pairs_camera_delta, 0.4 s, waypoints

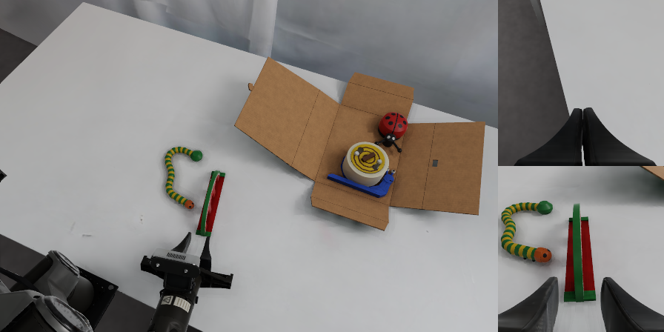R -100 146 696, 15 -61 78, 98 20 -3, 30. L -501 65 630, -51 2 86, 63 -67 40, 0. Camera 732, 0 -49 -87

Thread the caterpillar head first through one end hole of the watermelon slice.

R: position x=+3 y=-8 z=+42 rotation rx=+0.1 ry=+3.8 rz=-2.7 grip=+1 | L: rotation rx=+0.1 ry=+0.0 rz=-0.1
